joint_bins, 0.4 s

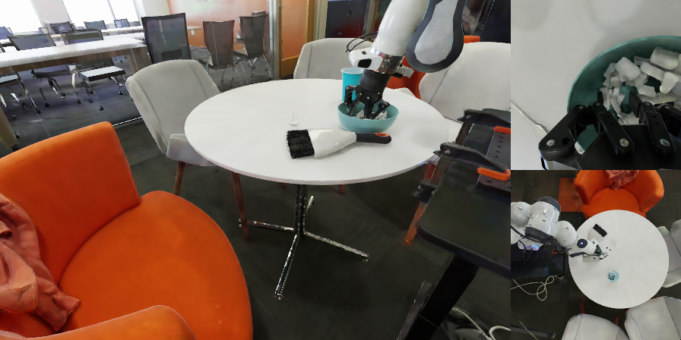R joints -19 40 -6 -138 -33 194 -75, 478 -142 23, 25 -3 -97, -96 10 -25, 43. Camera 186 618 359, 59 -58 -56, -73 -68 -6

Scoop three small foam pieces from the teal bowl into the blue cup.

128 128 128 128 128 128 127 125
